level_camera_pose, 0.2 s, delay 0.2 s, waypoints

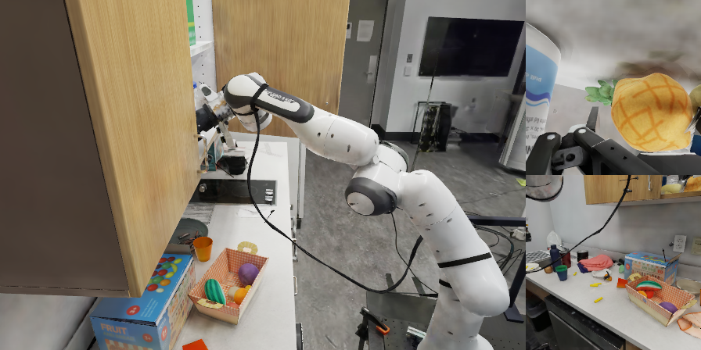R -290 363 992, -84 51 -20, 32 16 -93, 88. Camera 925, 0 43 90, 100 0 0
R427591498416551480532516407088

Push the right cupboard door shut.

R428589498416551480533517407088
